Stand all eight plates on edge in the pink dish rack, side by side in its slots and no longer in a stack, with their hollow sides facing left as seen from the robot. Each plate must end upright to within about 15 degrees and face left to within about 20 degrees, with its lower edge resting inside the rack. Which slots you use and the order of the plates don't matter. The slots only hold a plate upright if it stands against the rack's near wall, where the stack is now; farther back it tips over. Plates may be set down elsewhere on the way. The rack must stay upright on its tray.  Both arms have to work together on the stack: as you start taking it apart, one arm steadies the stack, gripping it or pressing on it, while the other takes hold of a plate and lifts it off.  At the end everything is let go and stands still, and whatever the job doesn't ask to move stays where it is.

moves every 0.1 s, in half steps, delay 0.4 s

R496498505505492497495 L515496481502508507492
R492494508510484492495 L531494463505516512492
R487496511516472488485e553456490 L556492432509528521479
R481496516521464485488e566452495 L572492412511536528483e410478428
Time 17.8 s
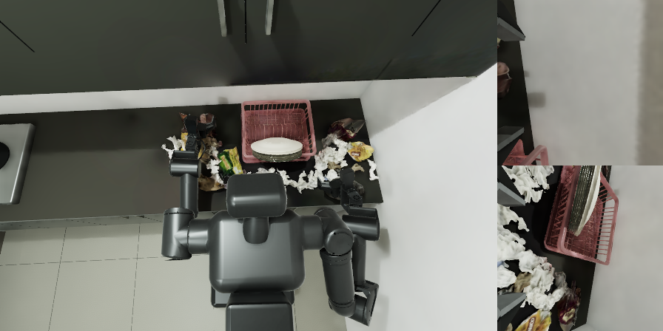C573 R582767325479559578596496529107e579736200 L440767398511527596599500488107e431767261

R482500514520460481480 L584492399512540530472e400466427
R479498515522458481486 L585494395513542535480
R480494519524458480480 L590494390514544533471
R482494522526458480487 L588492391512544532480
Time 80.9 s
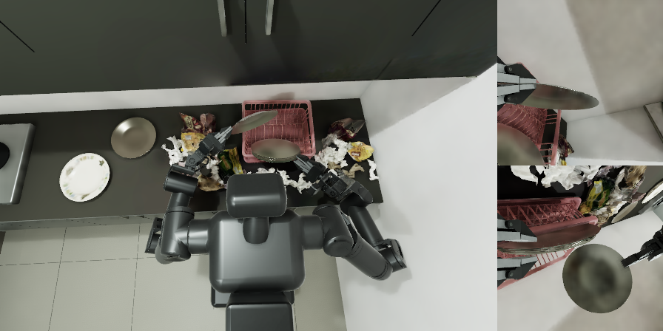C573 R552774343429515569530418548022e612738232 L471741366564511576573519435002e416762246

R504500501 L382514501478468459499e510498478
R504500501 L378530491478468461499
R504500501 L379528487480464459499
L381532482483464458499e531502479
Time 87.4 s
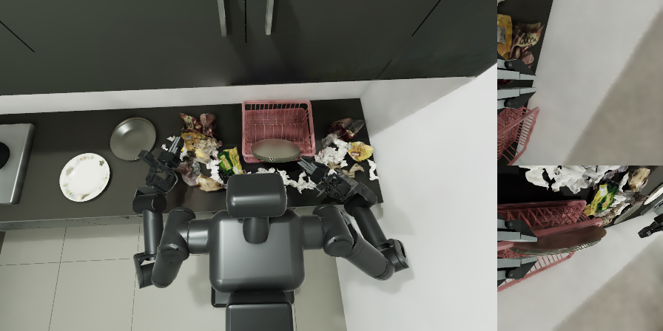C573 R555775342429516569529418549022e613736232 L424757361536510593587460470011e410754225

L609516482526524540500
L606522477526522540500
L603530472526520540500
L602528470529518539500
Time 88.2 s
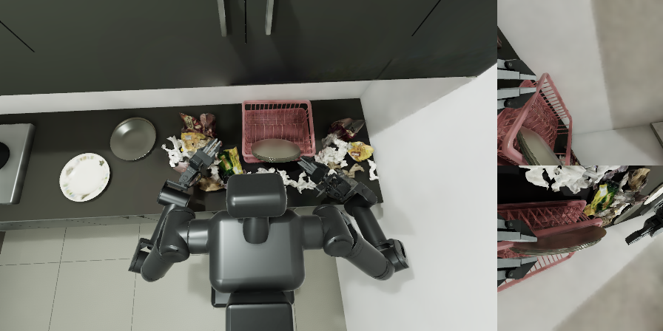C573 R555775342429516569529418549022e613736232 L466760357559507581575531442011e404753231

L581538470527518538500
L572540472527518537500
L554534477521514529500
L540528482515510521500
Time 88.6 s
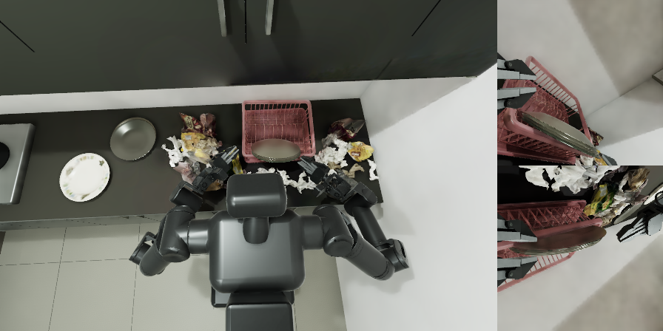C573 R555775342429516569529418549022e613736232 L485767350567509574553563444011e404755236

L519514491508504510500
L507508498
hold
hold
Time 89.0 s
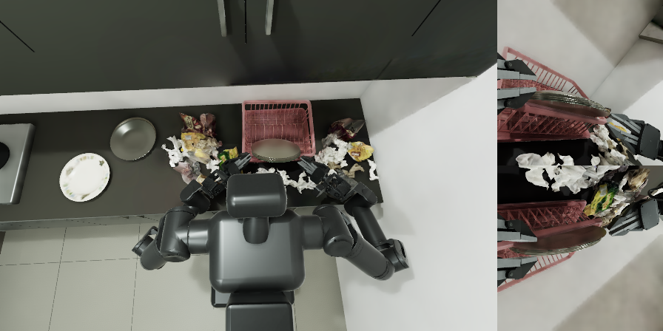C573 R555775342429516569529418548022e613736232 L497773346572513569532581451011e404756240

hold
R487502509502500501500 L508506508
R472502517 L518510517502498501500
R474500518 L520506518
R480498511 L517504515
R488502507 L508502508
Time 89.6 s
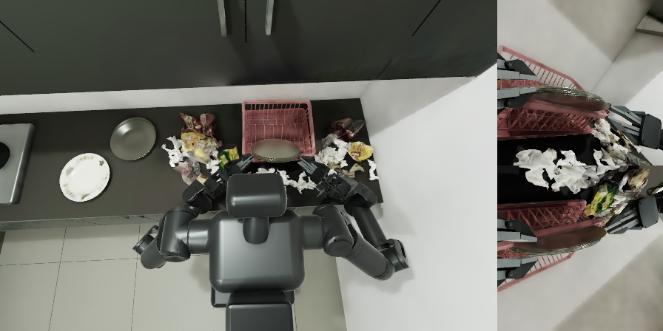C573 R555776343430516569529417548022e612737233 L498774346572513568531582452011e406757241

R489504503 L503502503
R490504506
R490504508
R484500504
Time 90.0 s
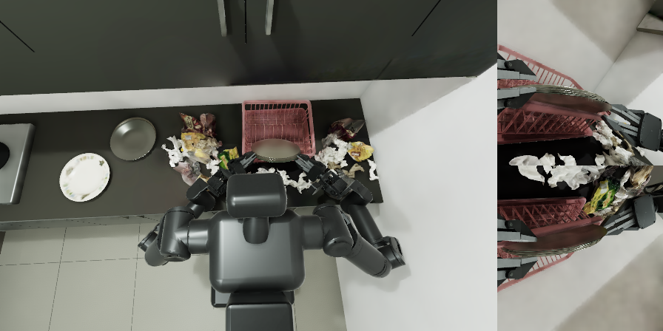C573 R551776345430515569530417548022e611739234 L501775349571512569531582453011e408759243

R480496499
R476492496
R476492496
R476492496
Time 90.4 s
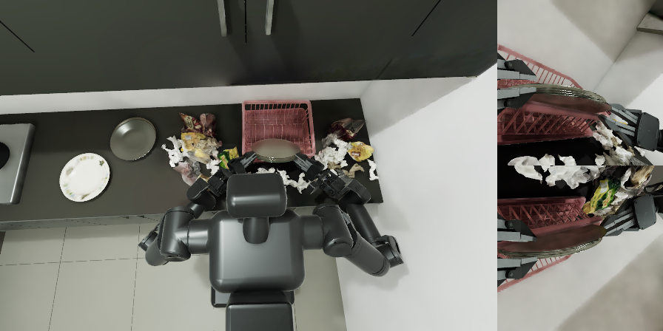C573 R550777346430515570530417548022e611740235 L501775349571513569531582453011e409759244

R476492496
R478490496
R478490496
R485494496 L500500500500500500488
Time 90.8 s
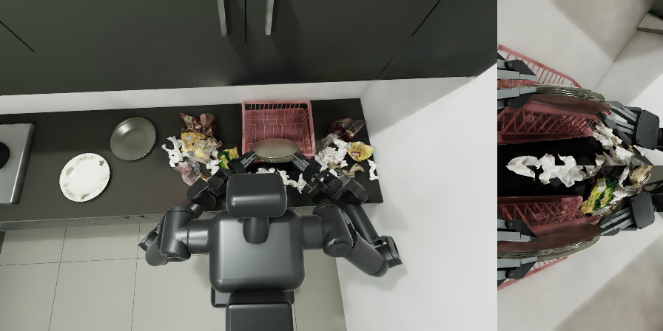C573 R546775346430515570530417548022e610741234 L501775349571513569531582453011e409759244

R490498497 L500500500500500500488
R496500499 L500500500500500500495
R496498499
R496498499
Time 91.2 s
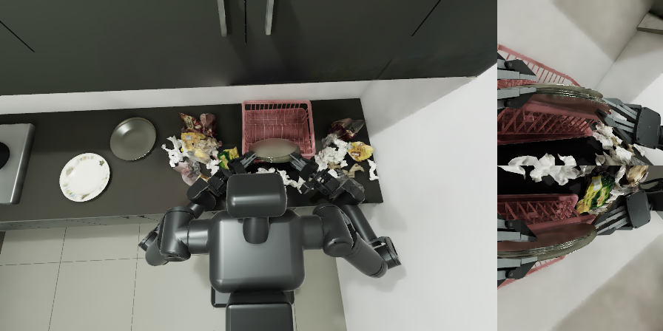C573 R543774346430515569530417548022e609742234 L501775349571513569531582453005e409759244

R496498499
R496498499
R496498499
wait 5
L500476506
L498452514
L486412529491498487497
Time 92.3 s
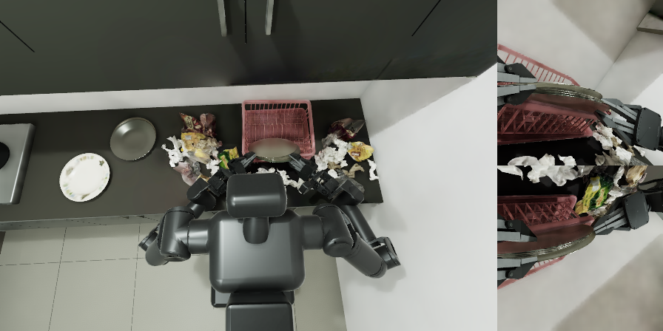C573 R542774345430515569530417548022e609742233 L501775349571513569531582453003e409759244

L477388539481496478500
R513502497 L461366551474494468500
R522502494 L452362555469492460500
R533508493501500498500 L432384552470486459499
R538514492 L424410541470484459499
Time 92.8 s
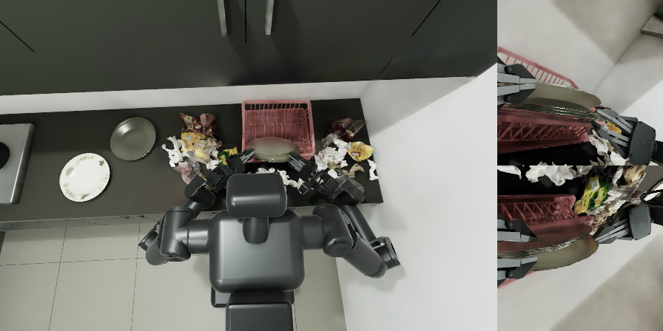C573 R542773345429515569530417548022e609741233 L499763353571516568536575445002e410760246

R542516491502502499500 L409446531472480459499
R542516491 L400464524474476460499
R540518490501500498500 L391494518472472459499
R539516492501500498500 L389502513472472459499
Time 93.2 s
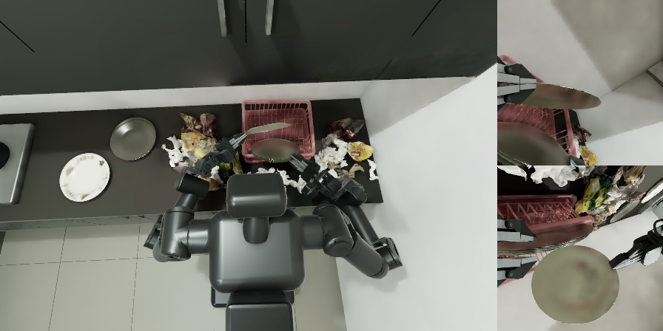C573 R546774344429514569530417547022e610740233 L487744362571515569557545432002e415762248

R526512497 L386510508472472459499e521502470
R513506499 L384510507474470460499e510500478
R504502499 L381518503476468460499
R504502499 L382520499476468458499
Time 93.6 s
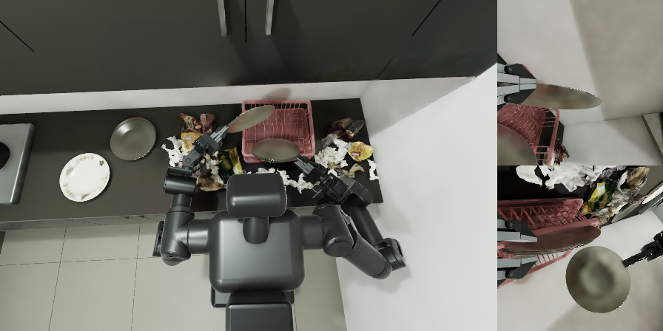C573 R553776342429512569530416545022e612738233 L466742366562511578577512437002e422764244

R504504499 L382524492479468457499e526502482
R504502499 L381524488480466459499e515500483
L377536479480464461499
L380536475483464458499
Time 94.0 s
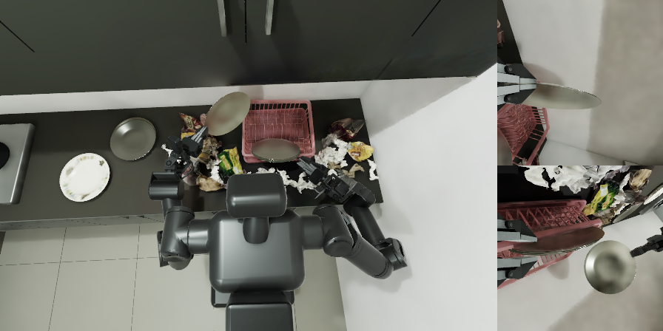C573 R554776342429512569530416545022e612738233 L444746366549511587586476455002e427765240

L381538471486462459499e528500487
L380536469488460459499e504494472
L380548463486462461499
L380552461484462460499
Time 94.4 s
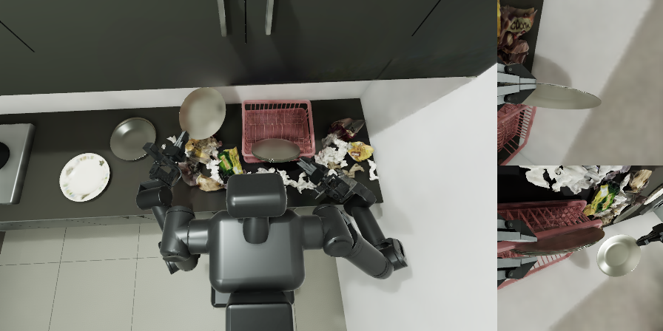C573 R555776342429513569529416545022e612737233 L421753363531513594582446481002e432765237

L381550465486462459499e488496491
L378552468486464459499e478496498
L374560474483466458499
L370558481485468456499
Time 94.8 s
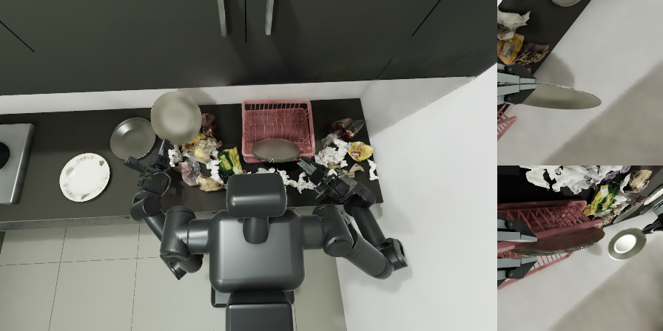C573 R555776342429513569529416545022e612737233 L398762356508517598564424508002e434765235

L371556494487472457499e432492527
L369560501485474456499e415484529
L381568503483480462499
L395570506489482466499
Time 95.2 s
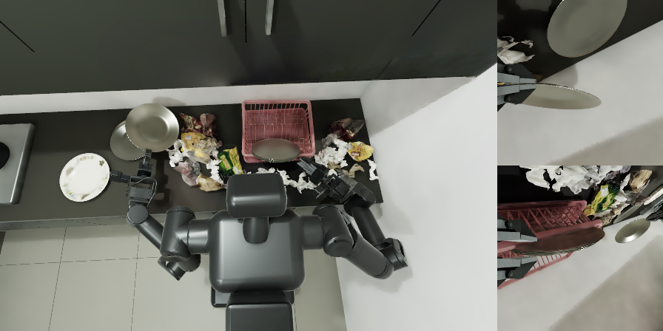C573 R555776342429513569529416545022e612737233 L374775351492529595534411530002e428764237

L434564507495488480499
L474558505498494491499
L499532504
L499508504e493496494
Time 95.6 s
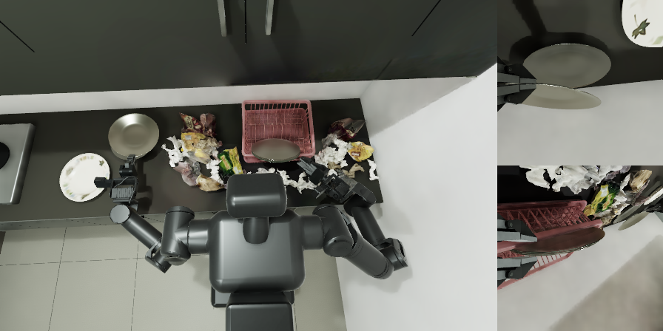C573 R555776342429513569529416545022e612737233 L350790350487542590503410543002e417762243

L498492506e494496492
hold
hold
L500494500
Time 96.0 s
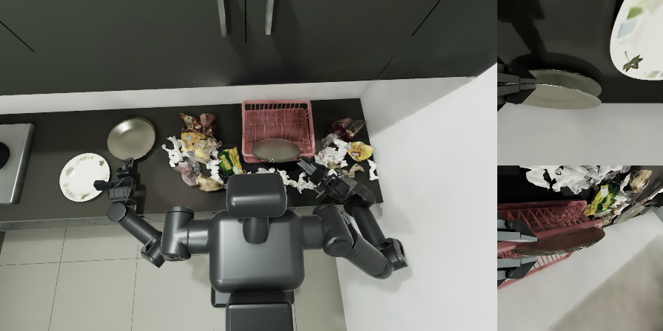C573 R555776342429513569529416545022e612737233 L347797351486544589498410544002e412761246

L500496500
hold
hold
hold
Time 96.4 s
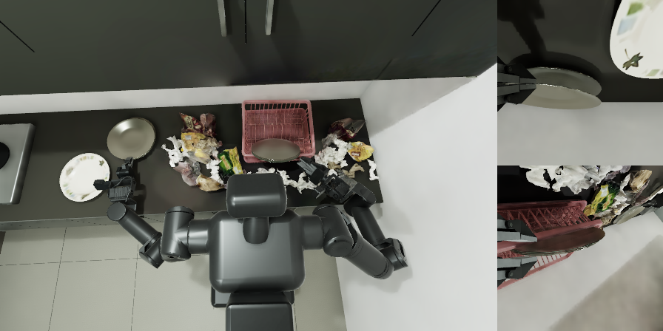C573 R555776342429513569529416545022e612737233 L347797351487544589498410544002e411761245

L498514501501500496499
L496528501502500492499
L497534503502500492499
L497528503
L499520504
L499516502
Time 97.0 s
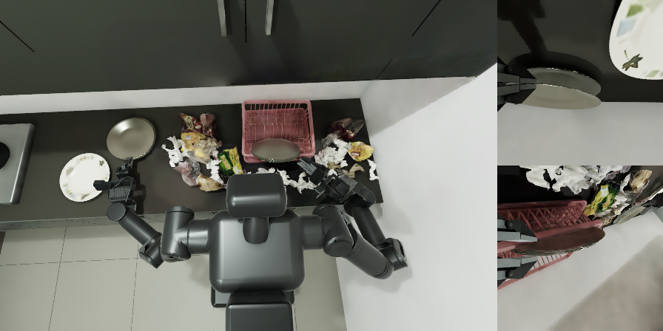C573 R555776342429513569529416545022e612737233 L346800351487543589496410543002e411760246

L501508502
L499504502
hold
hold
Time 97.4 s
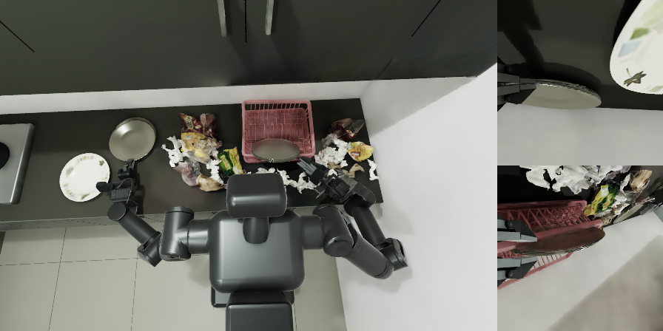C573 R555776342429513569529416545022e612737233 L346804351488543590494410542002e410760247

L499504502501500498514
L500504500501500498511
L504494476498500499508
L508482455
L535456456503504511500
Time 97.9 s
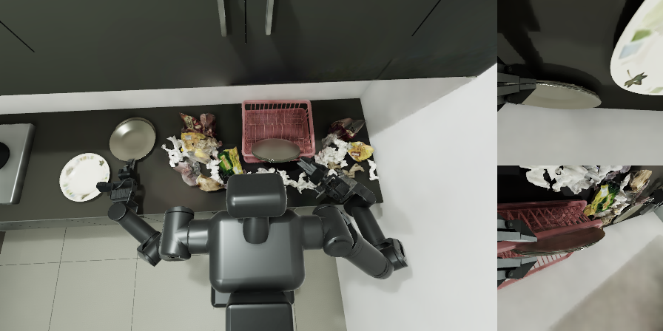C573 R555776342429513569529416545022e612737233 L346804351488542590494409542003e410760246

L563436468508510523500
L589420487511516534500e554502426
L599414496512518539500e548494424
L614418507514524541500
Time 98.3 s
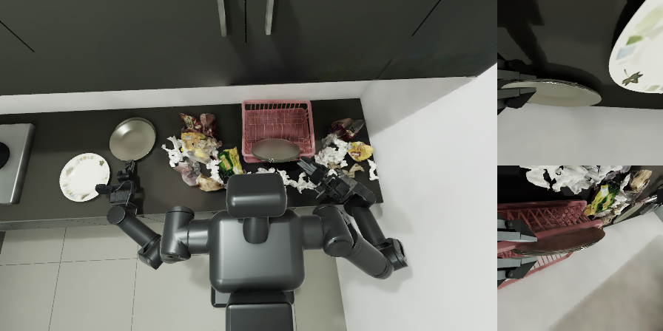C573 R555776342429513569529416545022e612737233 L348799346488541590497409541011e413760241

L617424511514526541500
L615432519514528541500
L613438525516530542500e485474450
L610448528514532541500e463468454
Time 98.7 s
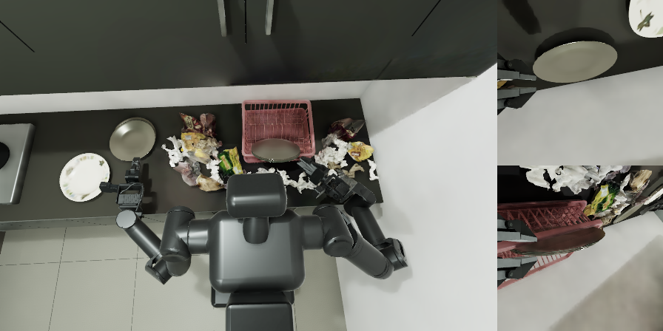C573 R555776342429513569529416545022e612737233 L367781346491529595527409530011e422760229

L615462527509536542500
L612466531512536539500
L607464534512536539500
L606470531512536539500e445482512
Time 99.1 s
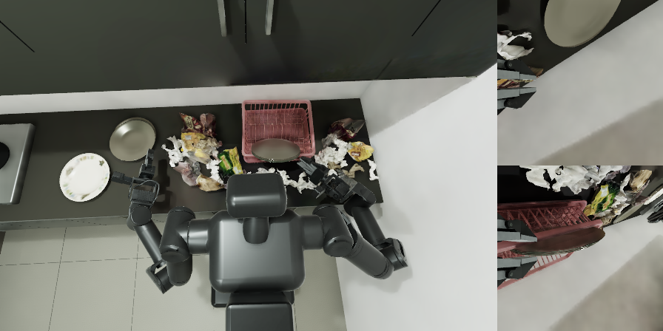C573 R555776342429513569529416545022e612737233 L389767352503517599558420512011e423758222

L606470531516536540500e445484518
L608486521516534542500
L608486515518530540500
L608492507520528541500
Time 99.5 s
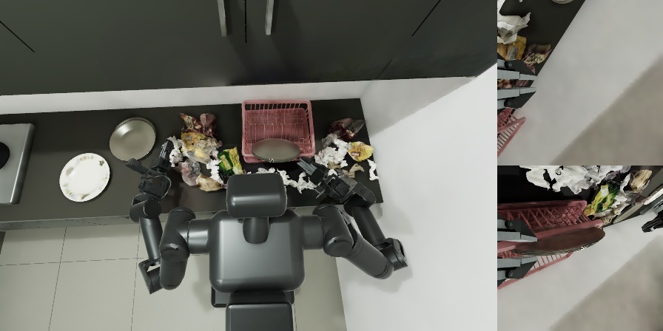C573 R555776342429513569529416545022e612737233 L410759358523511597579440488011e416755222

L609498503520528541500
L607506494522526541500
L607508488526524540500
L607518480526522540500
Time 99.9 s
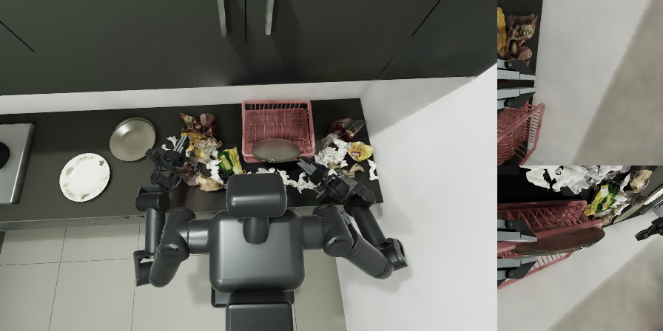C573 R555776342429513569529416545022e612737233 L431757362540509591588470464011e409753225

L604526475526522540500
L601530472527520538500
L599532471529518539500
L600534469529518539500
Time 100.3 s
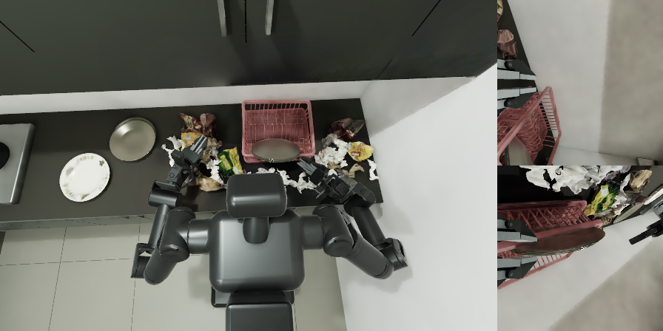C573 R555776342429513569529416545022e612737233 L452758360552507585585506448011e406753228

L598534469529518539500
L591534469529518539500
L589536471529518539500
L578540472529518537500
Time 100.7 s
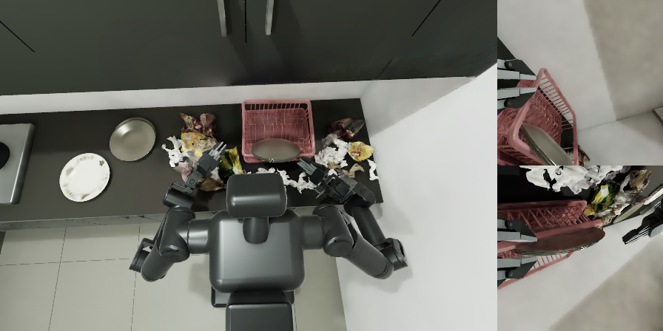C573 R555776342429513569529416545022e612737233 L472763354561506579570542443011e405754231

L570540472528518535500
L551536481521512529500
L537526485515510521500
L518514495508504510500
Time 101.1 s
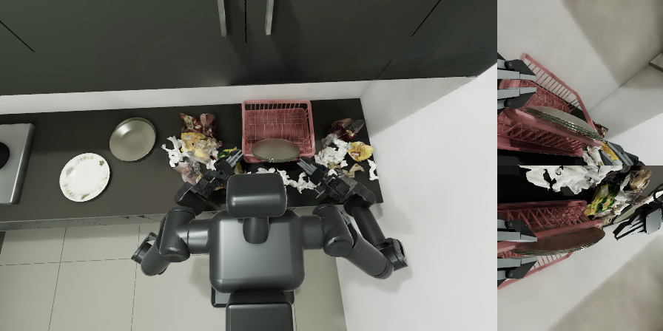C573 R555776342429513569529416545022e612737233 L490770348568508573547572448011e406755236

L504506499e507504498
L499504502
L498506501
L498506499
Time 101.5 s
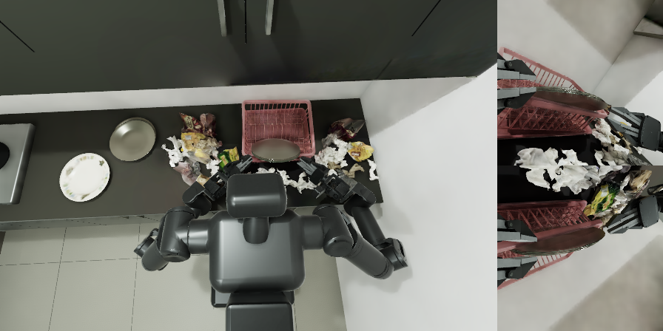C573 R555776342429513569529416545022e612737233 L498775344572510569531584455011e406757239

L498506499
L498504499
hold
hold
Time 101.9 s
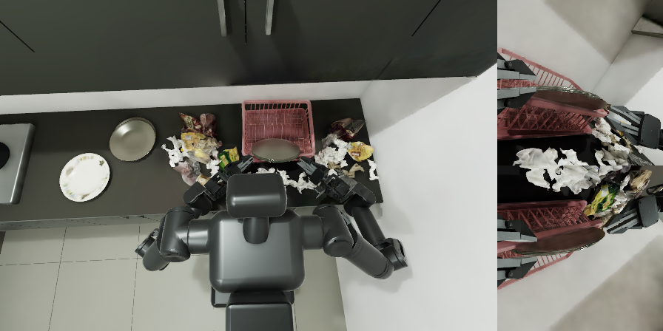C573 R555776342429513569529416545022e612737233 L498775344572510569531584455011e407757239

hold
R485504508 L508502508
R472506517 L516504519
R470502517 L517500519
R480498513 L514498516
R487500509 L510498509
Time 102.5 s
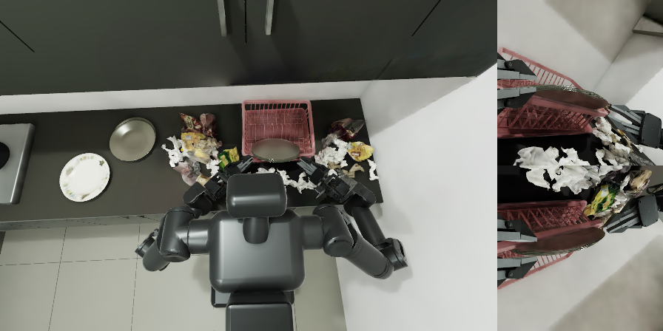C573 R555777342430513570529416545022e612738233 L498776345571511569531584455011e408757239

R488502507 L505498504
R483500502
R478496498
R472492494
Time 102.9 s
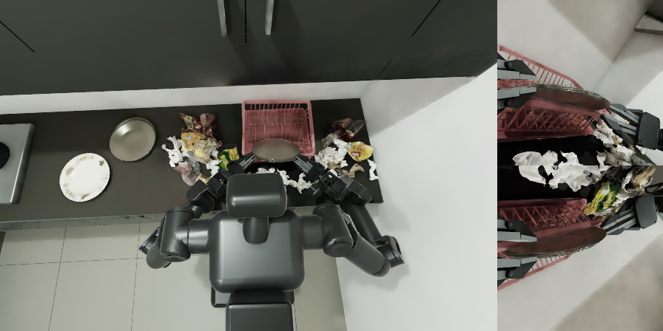C573 R551777345429513570529416545022e611740235 L500776348571511569531584455011e410759241

R474492495
R474490495
R474490495
R473492493
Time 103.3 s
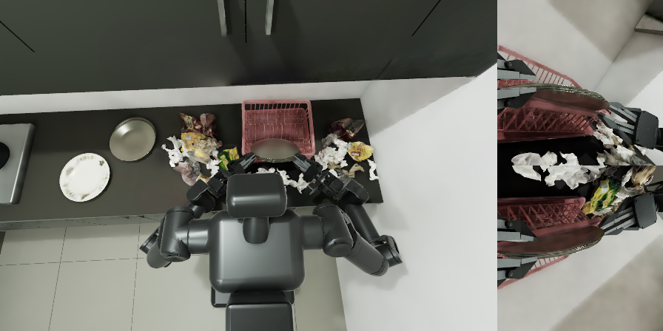C573 R548777346430513570529416545022e610741235 L501776348571511569531584455011e410759241

R475492493
R483494495 L500500500500498500488
R490498497 L500500500500498500488
R496500499 L501498498500500500495
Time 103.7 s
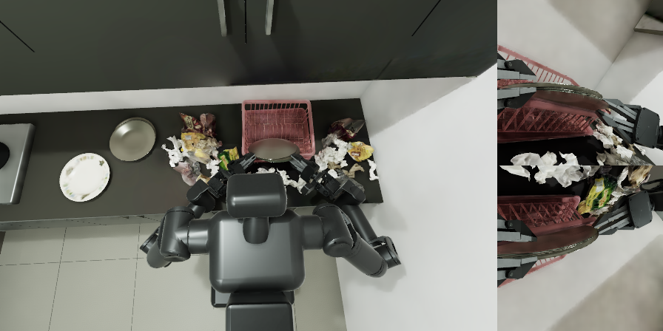C573 R543775345430513570529416545022e609742234 L501776348571511569531584455011e410759241

R496498499
R494498498
R496500499
R496498499
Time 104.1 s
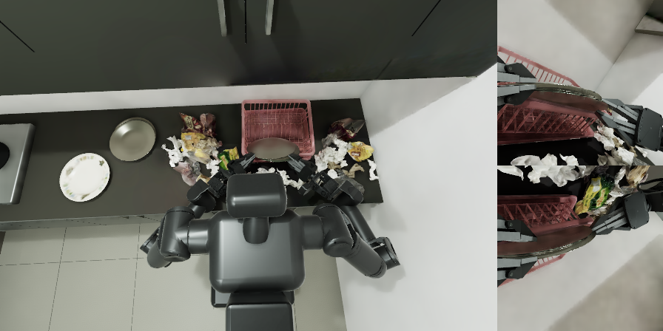C573 R542775345430513570529416545022e608742233 L500776348571510570532584456004e410759241

R496498499
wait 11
L500476506
L501452513
L490412530489498487497
L477382546480496476500
R518504497502500499500 L458362561474492468500
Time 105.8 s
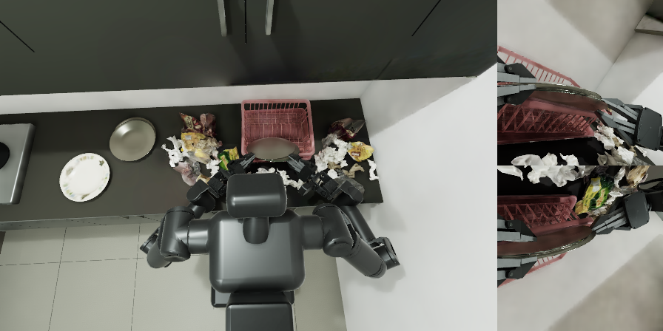C573 R542775345430513570529416545022e608742233 L500775348571512570530584455003e410759242

R531504492 L447362566468490464500
R546514492 L432382560469486460499
R550518491502502499500 L421402553470482459499
R552520492 L403440542470478459499
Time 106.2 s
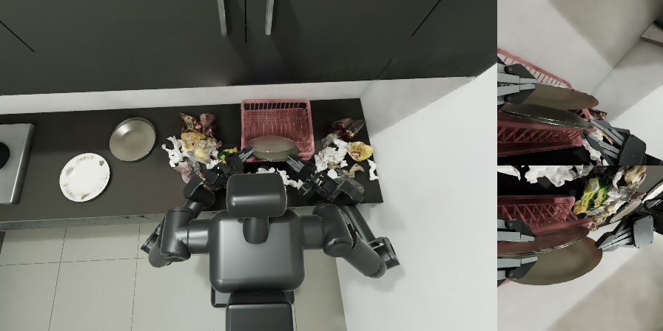C573 R541774344429512569529416545022e609742233 L497759354573516567540570440002e413761244

R552520493502502499500 L395458533472474457499
R534514497 L385488524472470459499e518502474
R516508500 L383500518472470459499e509500474
R506500502 L378512514471470461499
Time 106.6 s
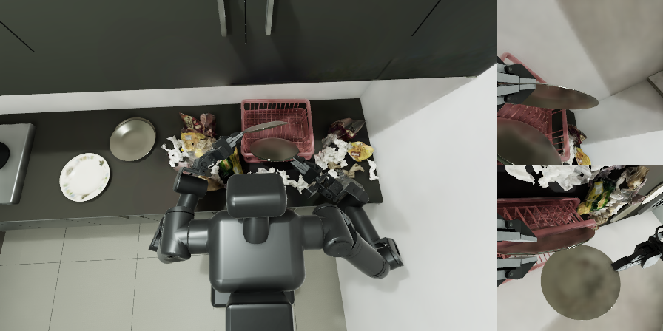C573 R549776342429511569529415543022e611739233 L483742363570513570561539431002e418763246

R506500502 L376512512473468462499
R504502501 L376514507474466460499e522502481
R504502501 L377516501476466458499e514500485
R504502501 L373528494478466461499
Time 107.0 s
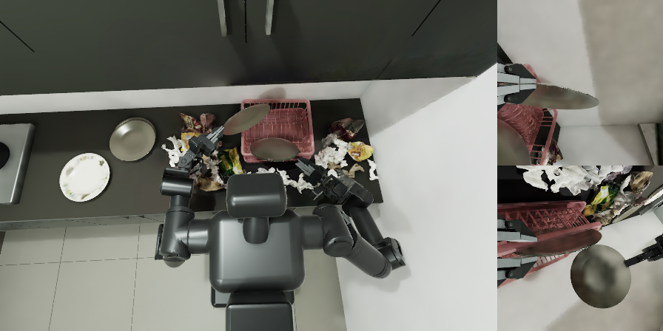C573 R553778341429510570529414542022e612739233 L462743366560511579579503439002e423764242

L374530490478464459499
L374534484481462457499e530502490
L375532480483462458499e519500491
L373544471482462460499
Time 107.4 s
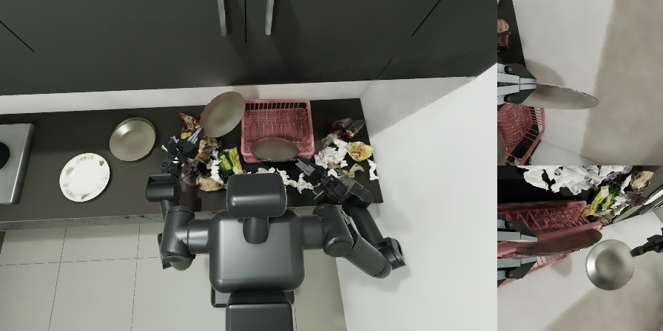C573 R553778341429510570529414542022e612738233 L439747366546510588586469459002e429765239

L376544468484460460499
L377546464486460461499e495492472
L378552462484460460499e488492474
L375556464482462460499
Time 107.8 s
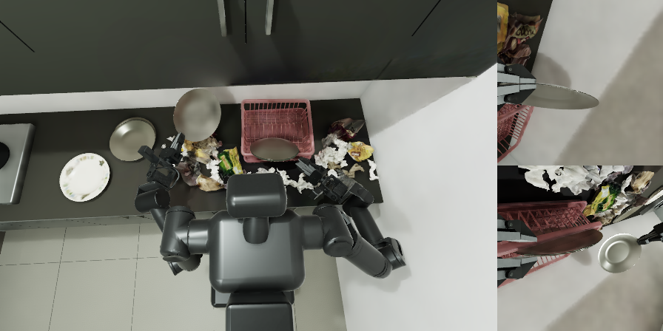C573 R553778341429510570529414542022e612738234 L416754361526512596579440486002e434765236

L375552466484464458499
L371550473484464458499e465498513
L369552478485466456499e445494510
L367560484481472457499
